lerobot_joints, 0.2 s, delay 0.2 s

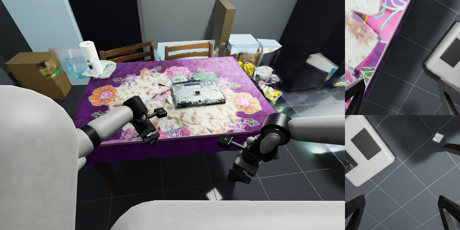R joints -53 56 -85 -112 57 51 4, 349 -177 129, 7 8 -99, 81 -59 0, 89. L joints -25 34 -40 -94 -5 60 -46, 522 165 89, 12 -18 -98, -82 -57 0, 90. Torso joints 720. Base. Camera 66 58 695, 69 0 -72, 0 -100 0
{"right_j1.pos": -53.2, "right_j2.pos": 56.2, "right_j3.pos": -85.0, "right_j4.pos": -111.5, "right_j5.pos": 56.7, "right_j6.pos": 51.5, "right_j7.pos": 4.3, "right_grip.pos": 99, "left_j1.pos": -25.4, "left_j2.pos": 33.7, "left_j3.pos": -40.2, "left_j4.pos": -93.8, "left_j5.pos": -4.8, "left_j6.pos": 60.4, "left_j7.pos": -45.6, "left_grip.pos": 100, "t1.pos": 720.0, "forward.pos": 0.0, "left.pos": 0.0, "turn_left.pos": 0.0}

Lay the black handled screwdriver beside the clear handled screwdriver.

{"right_j1.pos": -53.2, "right_j2.pos": 56.2, "right_j3.pos": -85.0, "right_j4.pos": -111.5, "right_j5.pos": 56.7, "right_j6.pos": 51.5, "right_j7.pos": 4.3, "right_grip.pos": 99, "left_j1.pos": -25.4, "left_j2.pos": 33.7, "left_j3.pos": -40.2, "left_j4.pos": -93.8, "left_j5.pos": -4.8, "left_j6.pos": 60.4, "left_j7.pos": -45.6, "left_grip.pos": 99, "t1.pos": 720.0, "forward.pos": 19.7, "left.pos": -1.1, "turn_left.pos": 0.0}
